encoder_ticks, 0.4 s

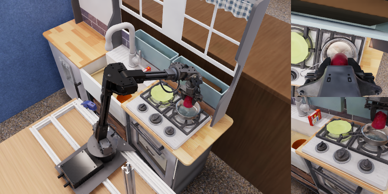R joints -15 13 8 6 58 -29, 354 -75 102, 17 3 -98, 20 -98 0, 35. Camera -178 -424 825, 43 49 -76, 75 -66 0
1882,2192,2133,2116,2709,1718,35

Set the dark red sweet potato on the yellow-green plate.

1931,2180,2156,2107,2694,1768,28
